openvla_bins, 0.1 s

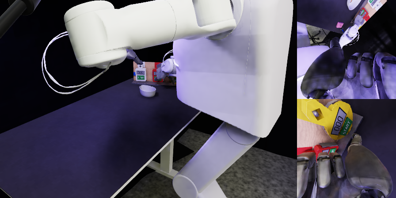R 115 -124 1413, 38 19 90, 87 26 -42, 92, tips -57 -46 199, -58 -153 199, -21 -78 100, -1 -80 94, 19 -82 88. L -27 -198 937, 33 27 91, 34 -93 16, 93, tips -46 52 201, -47 162 199, -12 79 104, 7 80 96, 27 83 87. Camera 498, 0 -92 -40

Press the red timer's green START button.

128 127 129 128 128 128 255 128 128 128 128 128 128 128 128 128 128 128 128 128 128 128 128 128 128 128 128 128 255 128 128 128 128 128 128 128 128 128 128 128 128 128 128 128
